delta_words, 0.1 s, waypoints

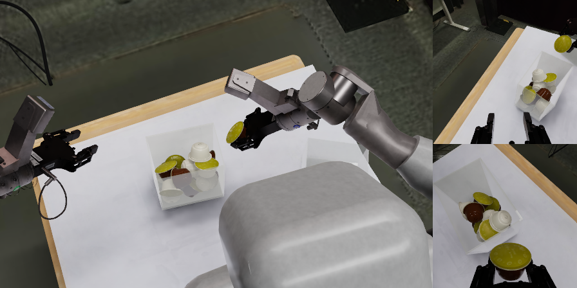R 51 1002 518, -57 81 12, 31 8 95, 41. L -259 902 450, 53 57 62, 76 0 -65, 42. Camera 1208, 0 90 44, 100 0 0

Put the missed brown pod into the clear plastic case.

R left 54 up 28 near 16 tipnear 2 cw 16 tipright 6 close 41 L right 0 tipaway 0 open 1
